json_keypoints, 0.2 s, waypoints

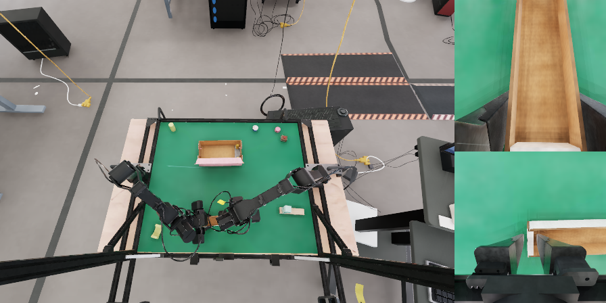R -203 -49 20, -1 4 -100, -9 100 4, 19. L -216 90 11, 8 -70 -71, -99 -10 -1, 45. Camera -302 -5 1027, 41 1 -91, 1 -100 -1
{"right": {"points": [-201.7, -53.2, 140.2, -201.6, -68.2, 19.5, -205.1, -29.0, 21.1]}, "left": {"points": [-225.5, 174.5, 96.0, -248.4, 86.8, 10.9, -183.8, 93.6, 11.3]}}

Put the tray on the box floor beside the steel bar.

{"right": {"points": [-201.9, -50.8, 146.8, -201.8, -68.0, 26.4, -205.4, -27.9, 27.3]}, "left": {"points": [-225.7, 174.7, 95.9, -246.1, 87.2, 10.9, -186.5, 93.4, 11.3]}}
